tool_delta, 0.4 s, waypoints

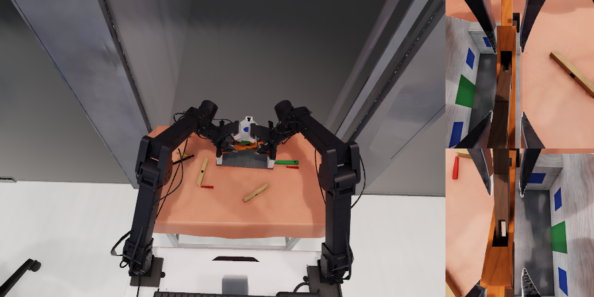R 143 869 593, -54 84 4, 8 1 100, 25. L 46 868 599, 72 69 -7, -9 -2 -100, 25. Camera 991, 0 82 57, 100 0 0

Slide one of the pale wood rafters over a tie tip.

R481491438501496497499 L501500465500501500499
